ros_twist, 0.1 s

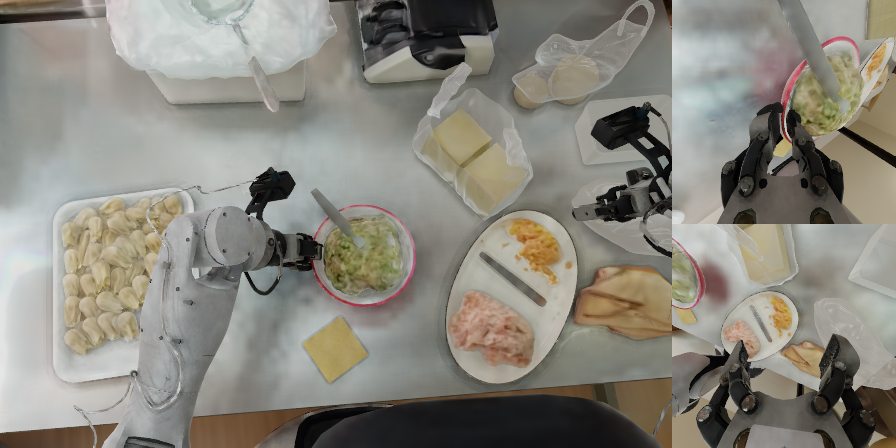R 448 -380 192, 26 28 -92, 36 -91 -18, 104. L 435 55 65, 10 -55 -83, -10 -84 54, 5. Camera 191 38 1005, 30 -2 -95, -8 -100 0

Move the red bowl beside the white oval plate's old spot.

right_twist: {linear: {x: 0.000, y: 0.000, z: 0.000}, angular: {x: 0.00, y: 0.00, z: 0.00}}
right_gripper: {position: 0.104}
left_twist: {linear: {x: -0.054, y: -0.050, z: -0.038}, angular: {x: -0.10, y: 0.04, z: -0.07}}
left_gripper: {position: 0.000}
